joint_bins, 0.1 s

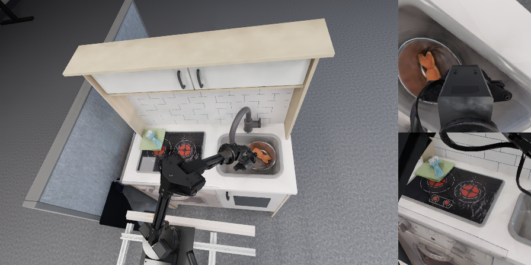R joints -37 37 10 -5 36 108, 301 -246 -25, 10 -13 -99, -60 78 -17, 26. Camera 9 -250 746, 47 24 -85, 14 -97 -19

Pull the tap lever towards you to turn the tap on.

126 122 131 137 129 125 128
